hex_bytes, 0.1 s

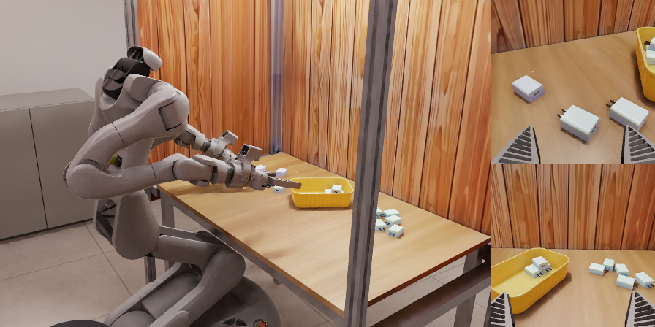R 133 622 1540, 77 32 55, 58 -3 -81, 119. L 42 749 1956, 82 53 21, 24 0 -97, 89. Camera 814, 0 34 94, 100 0 0

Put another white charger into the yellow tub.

8008008008008008000268138068788047D980E3F4
